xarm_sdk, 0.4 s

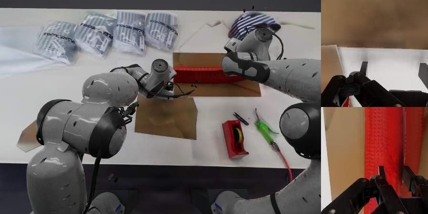R 735 -358 114, 27 2 -96, -96 -3 -28, 34. L 639 26 12, 19 -2 -98, 11 99 0, 81. Camera 154 35 902, 38 0 -92, -1 -100 0
right.set_servo_cartesian([734.9, -357.5, 114.0, -164.0, 0.7, -87.8])
right.set_gripper_position(323)
left.set_servo_cartesian([639.1, 25.6, 12.3, 179.7, 11.2, 173.5])
left.set_gripper_position(771)

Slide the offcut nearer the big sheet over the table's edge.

right.set_servo_cartesian([736.9, -359.6, 145.1, -164.5, 0.1, -87.7])
right.set_gripper_position(2)
left.set_servo_cartesian([634.5, 22.1, 1.2, 179.7, 11.7, 173.5])
left.set_gripper_position(765)
